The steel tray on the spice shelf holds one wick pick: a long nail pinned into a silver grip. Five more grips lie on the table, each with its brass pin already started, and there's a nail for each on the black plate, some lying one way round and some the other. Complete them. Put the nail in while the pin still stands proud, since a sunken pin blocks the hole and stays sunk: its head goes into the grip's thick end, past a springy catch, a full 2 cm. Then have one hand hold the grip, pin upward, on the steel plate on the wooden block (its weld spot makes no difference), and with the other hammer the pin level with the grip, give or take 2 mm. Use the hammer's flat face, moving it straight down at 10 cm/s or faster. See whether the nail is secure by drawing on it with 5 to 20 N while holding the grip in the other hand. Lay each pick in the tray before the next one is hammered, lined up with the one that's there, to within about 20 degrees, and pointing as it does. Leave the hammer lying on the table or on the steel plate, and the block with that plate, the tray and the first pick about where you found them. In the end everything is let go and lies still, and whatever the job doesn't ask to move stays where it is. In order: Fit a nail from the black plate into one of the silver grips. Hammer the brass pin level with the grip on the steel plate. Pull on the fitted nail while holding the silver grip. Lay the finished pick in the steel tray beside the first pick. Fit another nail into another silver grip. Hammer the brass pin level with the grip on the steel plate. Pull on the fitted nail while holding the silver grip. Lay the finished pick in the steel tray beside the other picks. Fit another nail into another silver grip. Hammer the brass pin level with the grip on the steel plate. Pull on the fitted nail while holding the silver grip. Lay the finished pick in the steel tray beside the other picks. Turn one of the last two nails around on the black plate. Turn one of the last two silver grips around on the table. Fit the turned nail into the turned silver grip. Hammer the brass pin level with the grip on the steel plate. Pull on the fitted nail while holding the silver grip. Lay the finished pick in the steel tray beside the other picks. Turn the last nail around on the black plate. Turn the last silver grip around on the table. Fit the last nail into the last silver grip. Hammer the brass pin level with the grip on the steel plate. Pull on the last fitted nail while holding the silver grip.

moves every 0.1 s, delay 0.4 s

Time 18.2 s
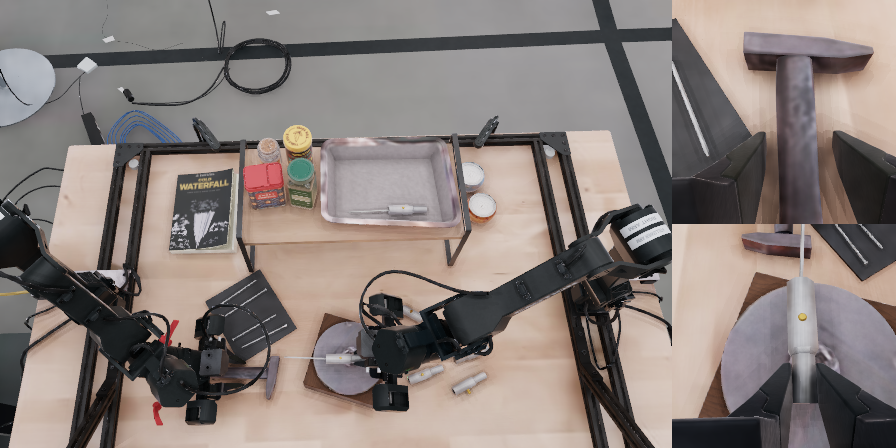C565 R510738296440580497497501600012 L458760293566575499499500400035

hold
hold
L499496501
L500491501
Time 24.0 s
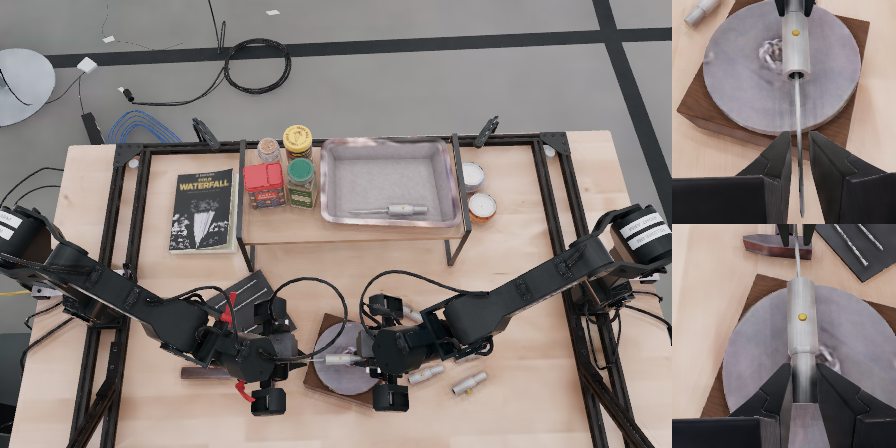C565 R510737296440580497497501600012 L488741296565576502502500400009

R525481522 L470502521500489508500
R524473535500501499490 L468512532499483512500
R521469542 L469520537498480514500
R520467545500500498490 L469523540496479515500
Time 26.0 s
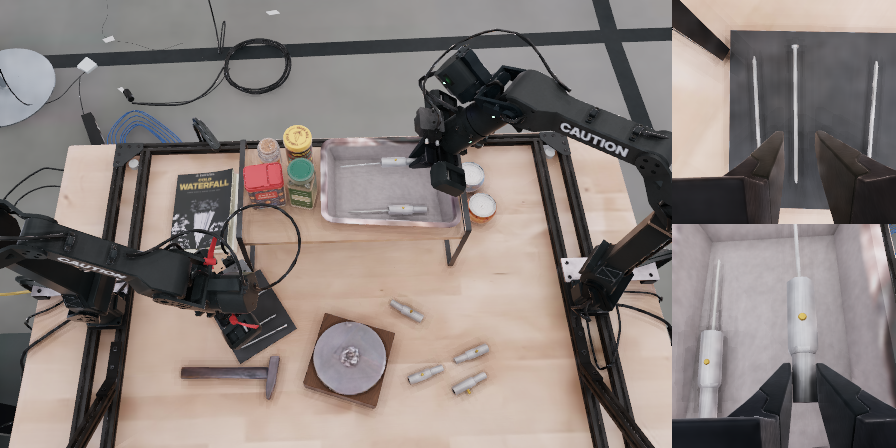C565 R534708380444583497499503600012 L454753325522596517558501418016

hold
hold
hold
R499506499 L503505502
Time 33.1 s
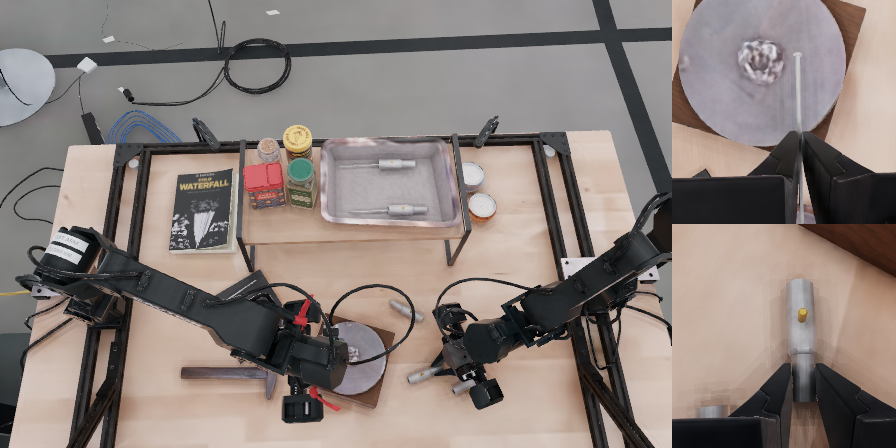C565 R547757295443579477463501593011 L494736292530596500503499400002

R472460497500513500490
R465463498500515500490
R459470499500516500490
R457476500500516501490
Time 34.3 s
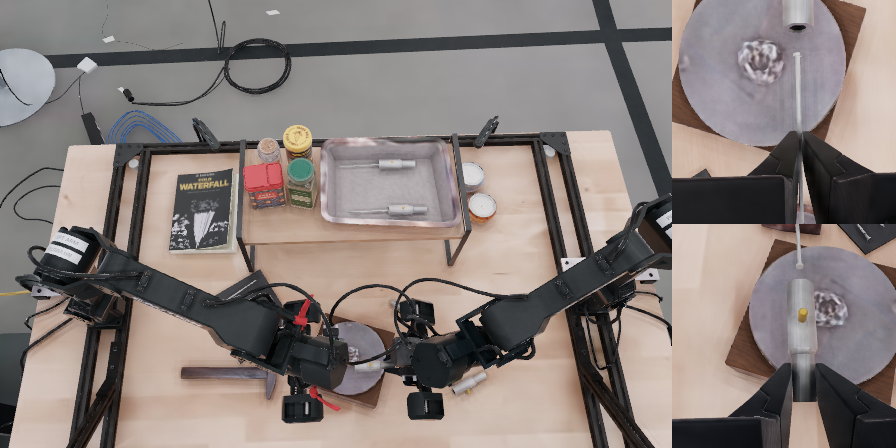C565 R523734293440580497496500600011 L494736292530596500503499400002

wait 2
L501500500500500502499
L502499500500501503499
L505499500
L508499501
L509500501
L509500500
L508500499
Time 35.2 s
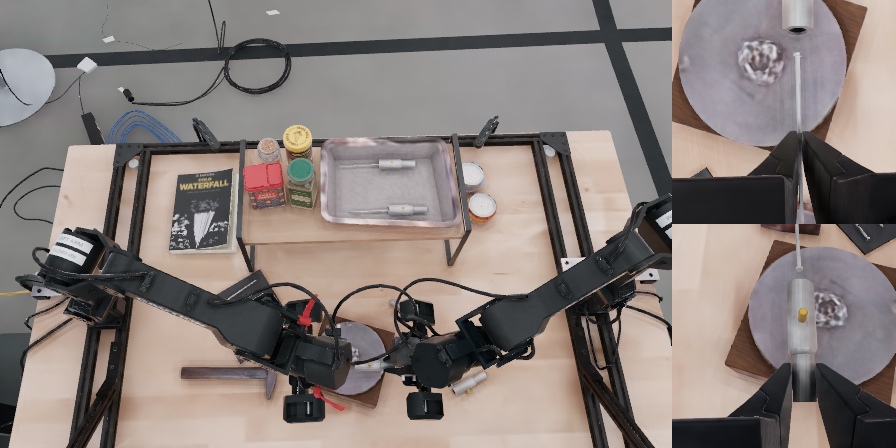C565 R523734293439580497496500600012 L495736292527596500503499400002

L509500500
L510500501
L509501500
L509500500
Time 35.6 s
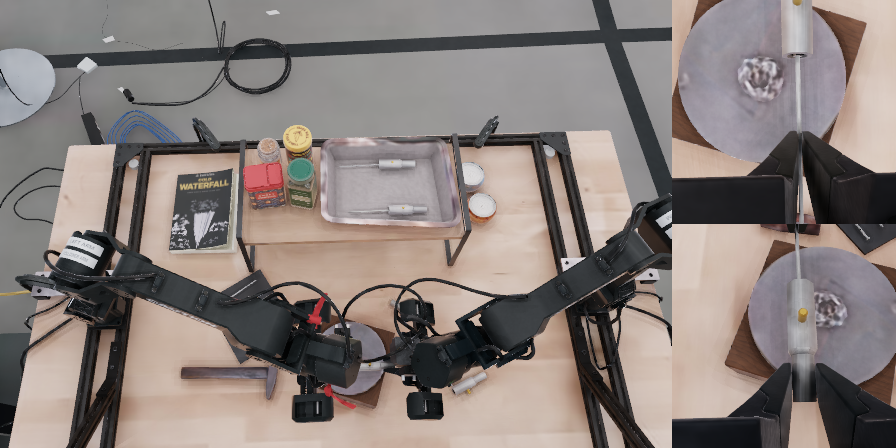C565 R523734293440580497496500600012 L498736292527596500502499400002

L508501500
L505500500
hold
hold
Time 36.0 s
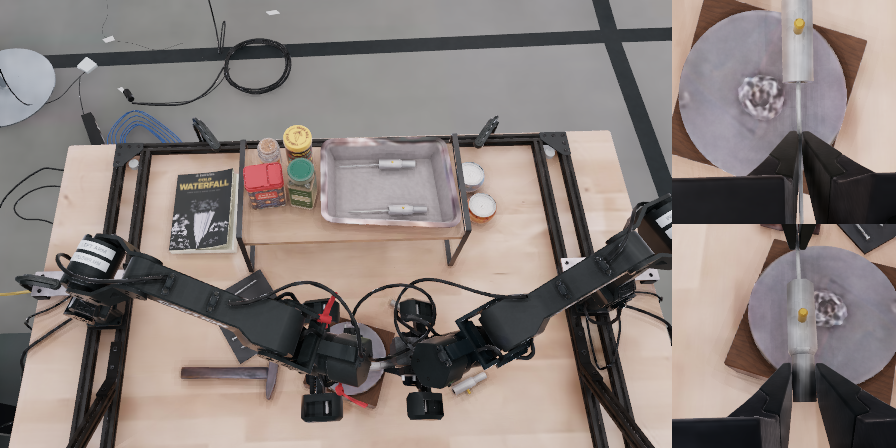C565 R523734293440580497496500600012 L502737292527596500502499400002

hold
hold
hold
L500500501500499500514
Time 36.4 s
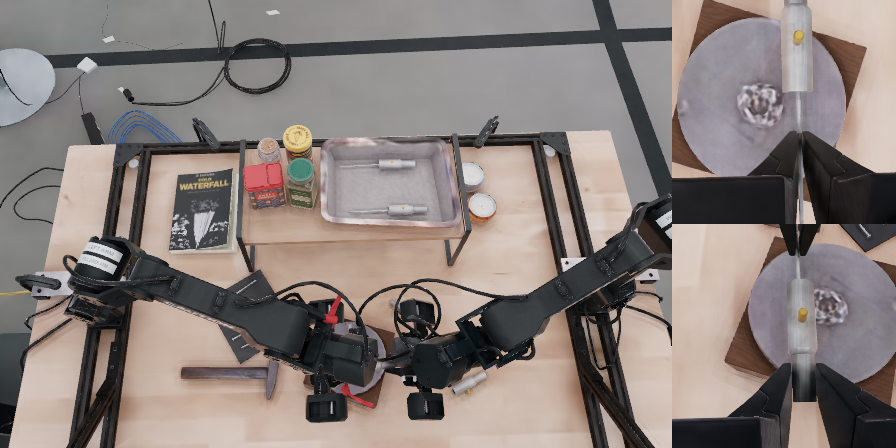C565 R523735293440580497496500600012 L503737292526596500502499400002

L500500500500500500507
L499499501500500500514
L497498499500500500509
R501502500 L489492500500500499517
L482486500500500498511
L469494501500501495511
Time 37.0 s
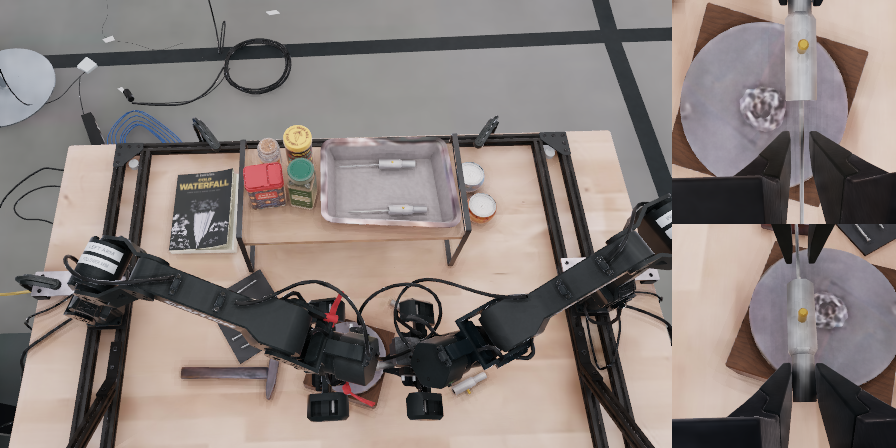C565 R523734293439579497496500600012 L504737293527596500503499400010

R499501500 L458506503500501492506
R492505503 L450517503500501489506
R487509504 L448521503500500487500
R479513506 L444526503500500486505
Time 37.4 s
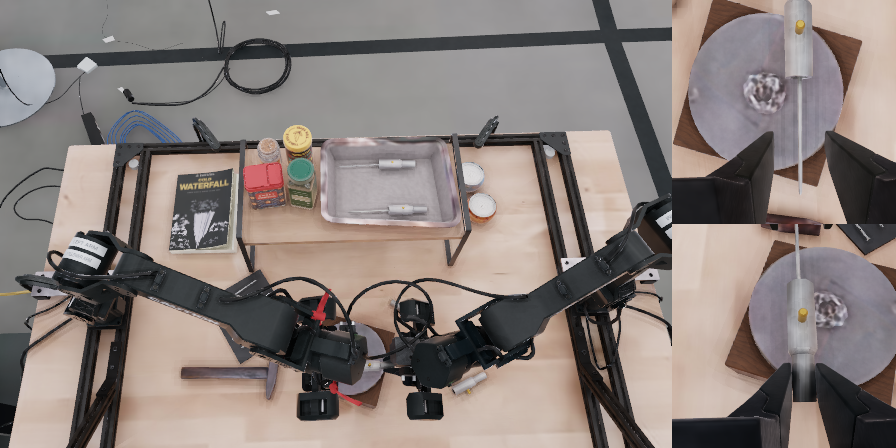C565 R523734293439579497496500600012 L499733293530595500502499400028

R474515507500500499490 L442528503499500485500
R477515507 L441531503499501486505
R482513505 L443531502499501486500
R490511502 L459524502500501489500
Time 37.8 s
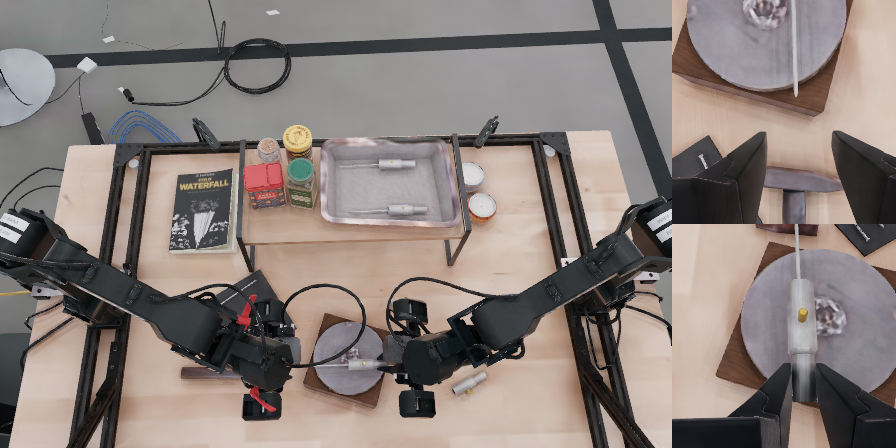C565 R519737294440580498497501600012 L479739293545589500501500400035

R495509501 L473516502500500492500
R499506500 L487507501500500496500
R500504499 L494503501
R500503501
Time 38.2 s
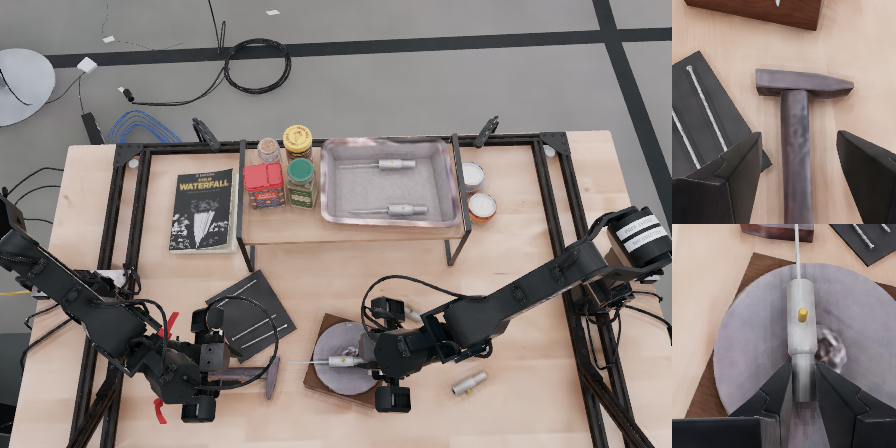C565 R511743297441580498497501600012 L457750293562579500499501400040

R501503501
R501503500
R501502500
R501503500
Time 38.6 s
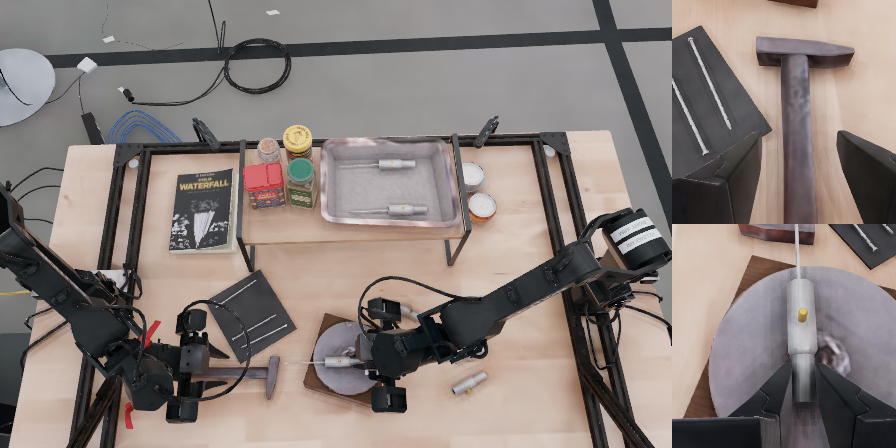C565 R510744296440580497497501600012 L452753293566575500499501400040

R501502500
R501502500
R501502500
R501502501
R501502501
R501502500
R501502500
hold
L503506500
L505511500
L506517499
L506520499
L503516500
L500510500
L500504500500500500460
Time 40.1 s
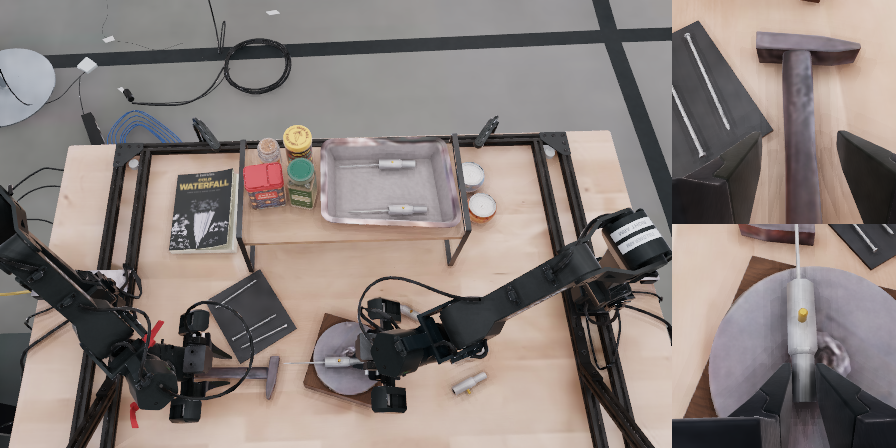C565 R510744296439580497497501600012 L453756294566575501500501400040

L501501499500500500460
L500501500500500501474
L500500499500500500480
L500500500500500500480
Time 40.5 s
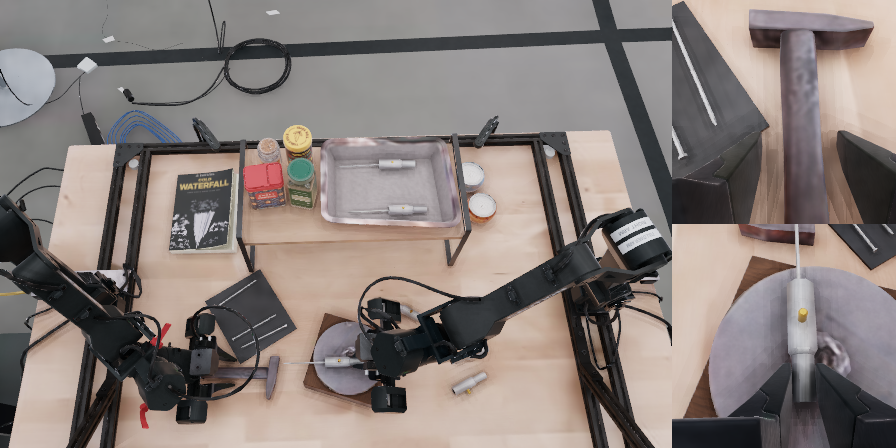C565 R510744296439580497497501600012 L454761293566575500499501400034

L500501500500500500480
hold
hold
hold
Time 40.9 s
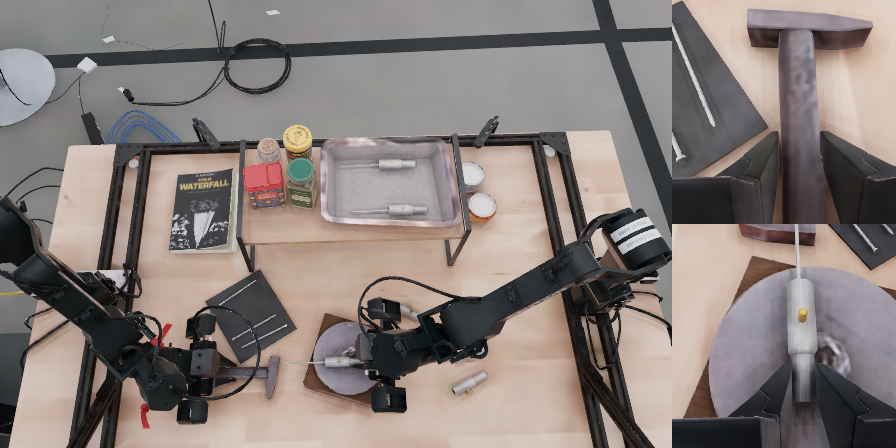C565 R510744296439580497497501600012 L454761293566575500499501400022

hold
hold
hold
hold
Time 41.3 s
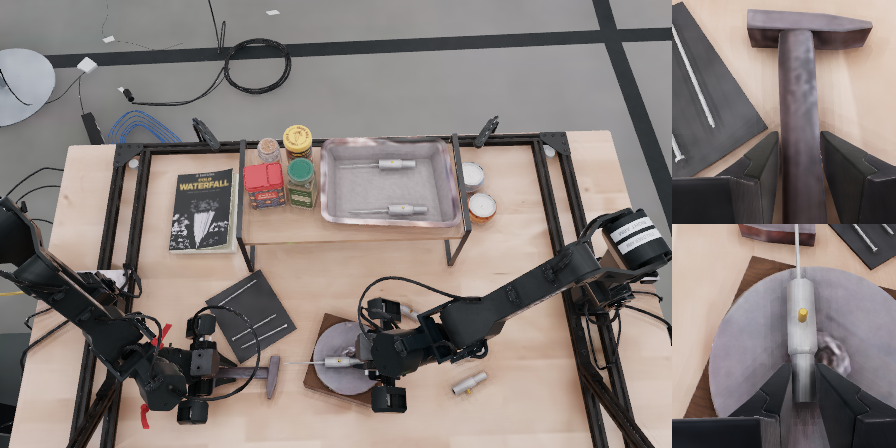C565 R510744296439580497497501600012 L455761293566575500499501400022

L500493500
L500486500499499500490
R500500501 L504471498490496495490
R500499501 L508460498482492491490
R500498500 L513457497472490488490
L518458496464489487490
L526462494459490488490
L531465493456492490490
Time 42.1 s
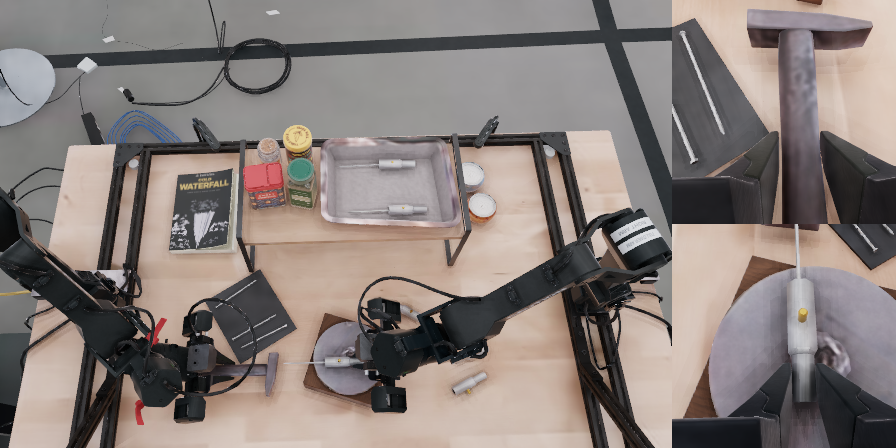C565 R510744296440580497497501600012 L455754293569573497503494400022

L536469493454496493490
L539472493453499495490
L539475493454502499490
L539475493454504501490
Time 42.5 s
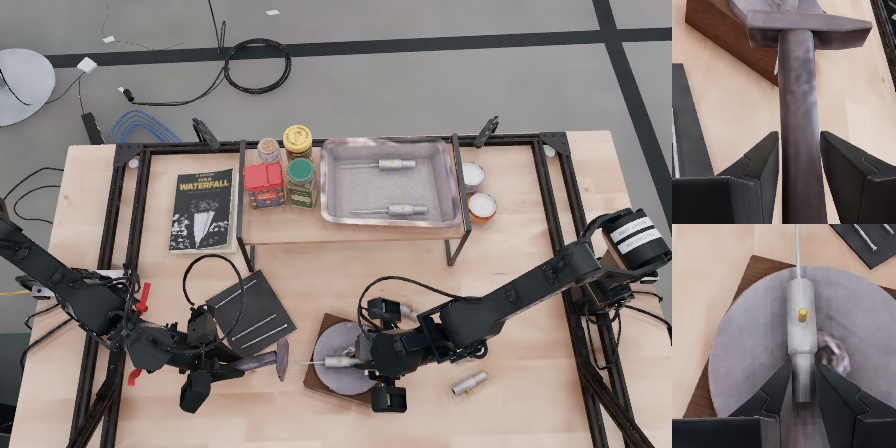C565 R510744296440580497497501600012 L463740291582553479513447416022

L530481496465504502490
L521486496476504501490
L510494498490502501490
L504496499496501500490
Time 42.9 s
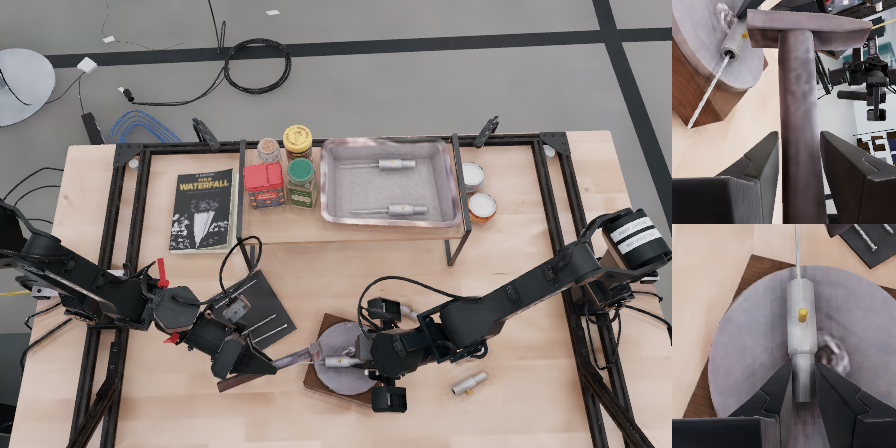C565 R510744297440580497497501600012 L479731288586527456512407466022

L500498499
L501497499
L500498500
L501497500
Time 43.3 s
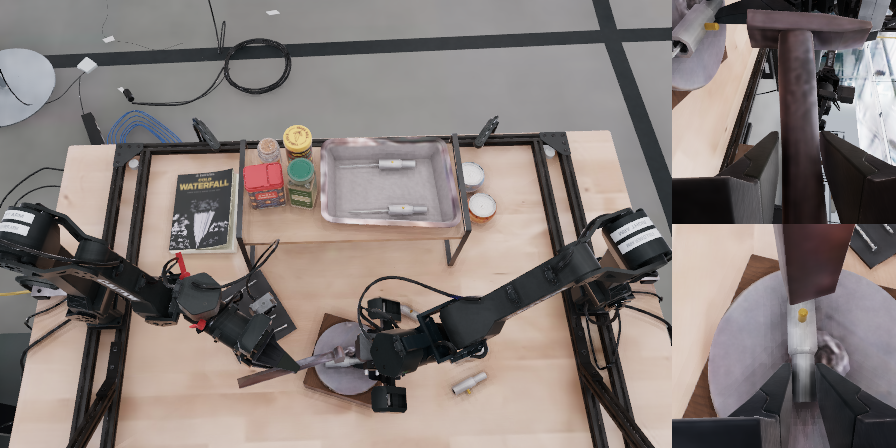C565 R510744297440580497497501600012 L486727287584514447514401495022

L500498500
hold
hold
hold
hold
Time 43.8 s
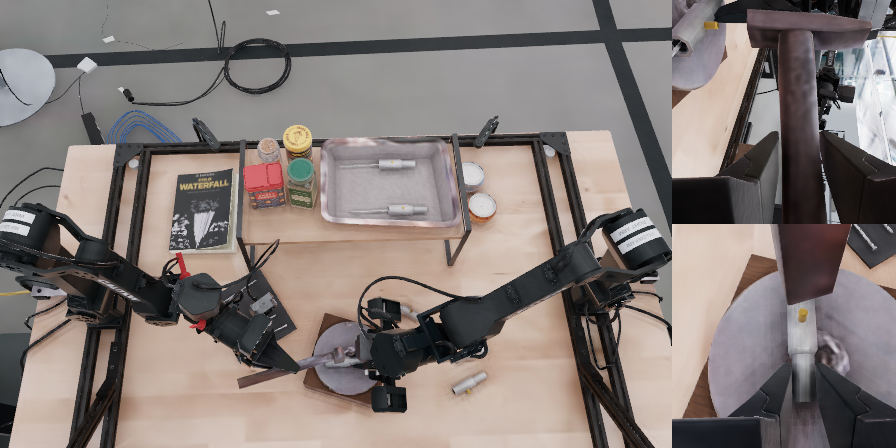C565 R510744297440580497497501600012 L486727287584514447513401495022

L501492500
L502485501
L502486501
L501490500
L500525500
L500560500
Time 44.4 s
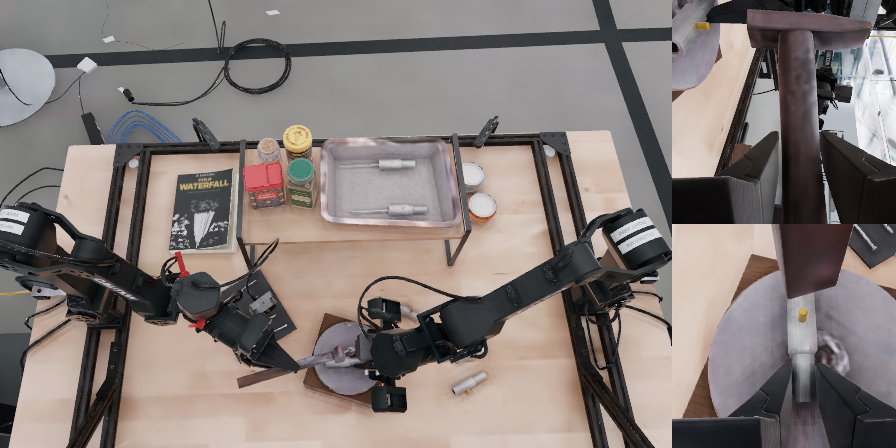C565 R510744297440580497497501600012 L486725287584513447513401495022

L499546501
L500513500
L500482500
L499460500
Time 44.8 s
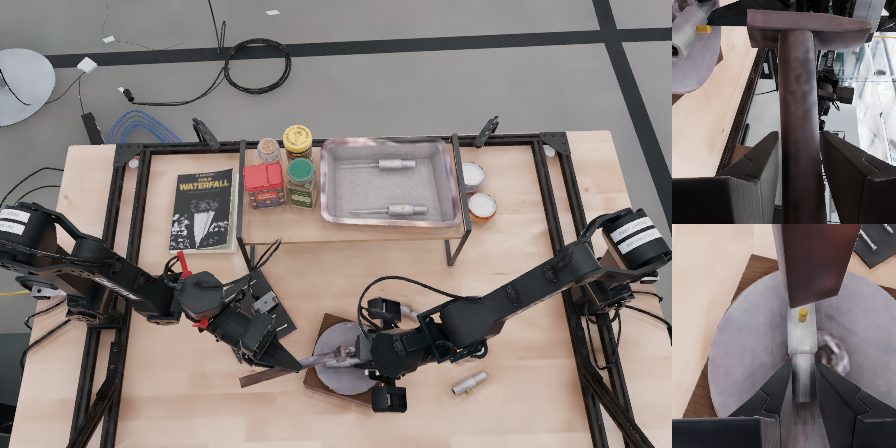C565 R510744297440580497497501600012 L487730287584514447513401495022

L499469500
L500488500
hold
hold
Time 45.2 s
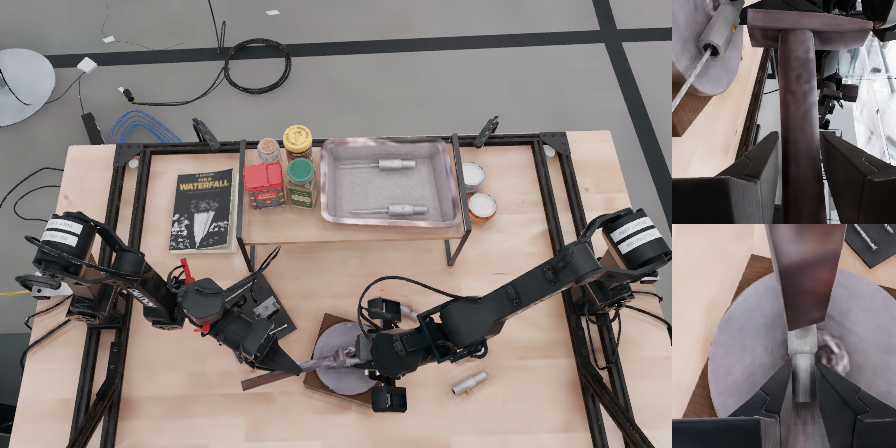C565 R510744297440580497497501600012 L487731287584513447512401495022

hold
hold
hold
hold
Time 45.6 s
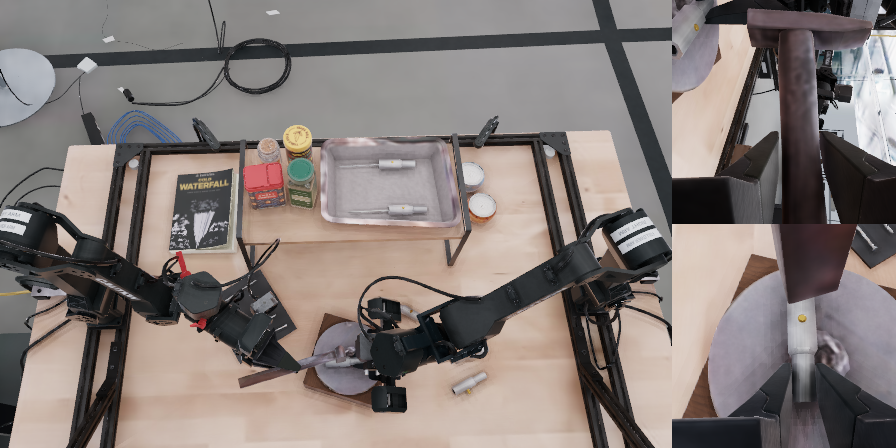C565 R510744297440580497497501600012 L487726287584513447512401495022

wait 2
L493504502508498499490
L486508503515497498490
L472517505529496497490
L461524507540496497490
L455529508547498499490
L456530508547500502490
L460531504545503505490
L463532501544505507490
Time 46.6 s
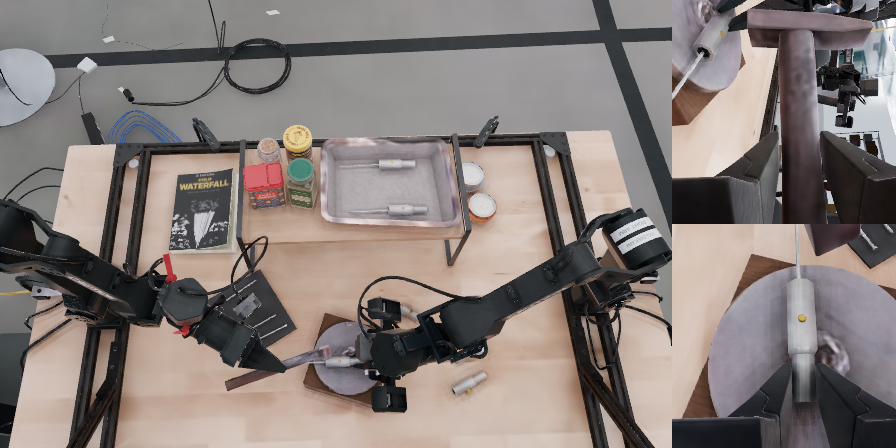C565 R510744297440580497497501600012 L479730288586525455511406468022

R500497500 L473533496542508509490
R500494500 L482534491540511511490
R500487499 L492531488531511511490
R499480499 L498528488524510510490
